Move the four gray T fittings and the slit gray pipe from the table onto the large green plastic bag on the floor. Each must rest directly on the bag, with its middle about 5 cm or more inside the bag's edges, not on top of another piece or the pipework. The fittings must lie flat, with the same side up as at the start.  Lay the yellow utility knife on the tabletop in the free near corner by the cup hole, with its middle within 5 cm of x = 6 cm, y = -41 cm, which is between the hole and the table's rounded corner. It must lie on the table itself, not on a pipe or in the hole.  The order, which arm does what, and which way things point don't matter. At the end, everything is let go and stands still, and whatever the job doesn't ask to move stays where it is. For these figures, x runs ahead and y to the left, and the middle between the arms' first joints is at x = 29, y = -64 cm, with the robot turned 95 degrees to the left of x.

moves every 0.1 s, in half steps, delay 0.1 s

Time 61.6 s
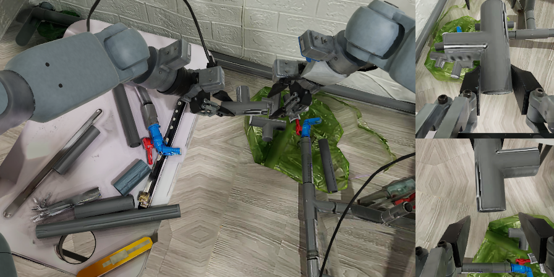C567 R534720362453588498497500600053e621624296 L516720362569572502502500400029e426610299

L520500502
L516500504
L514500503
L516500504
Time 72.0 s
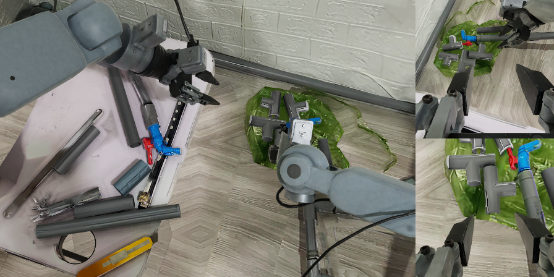C567 R549763354506588547599500488045e619667275 L506702362569572502502501400045e415602293

hold
hold
hold
hold
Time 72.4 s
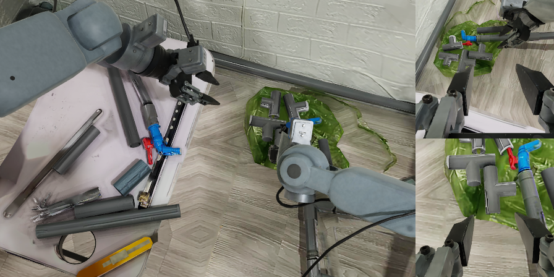C567 R549763354506588547599500488045e619667275 L506702362569572502502501400045e415602293

done
